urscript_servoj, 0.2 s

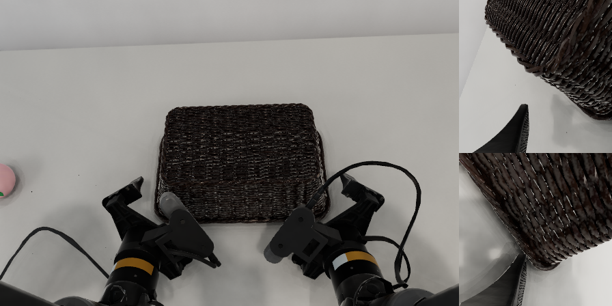R joints 77 106 -17 80 -54 -67, 225 -133 54, 82 -2 -57, 47 -52 71, 100. L joints -76 108 -19 -78 -56 67, 232 125 51, 82 -1 -57, -50 -49 -71, 99. Camera 7 -10 606, 50 4 -87, -2 -100 -5
servoj([1.3509, 1.8460, -0.3034, 1.3993, -0.9465, -1.1711]) # right
rq_move(1) # right
servoj([-1.3292, 1.8779, -0.3279, -1.3562, -0.9854, 1.1644]) # left
rq_move(1) # left

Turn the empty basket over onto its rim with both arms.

servoj([1.3475, 1.7763, -0.3038, 1.4694, -0.8660, -1.2812]) # right
servoj([-1.3193, 1.7976, -0.3175, -1.4061, -0.8998, 1.2603]) # left
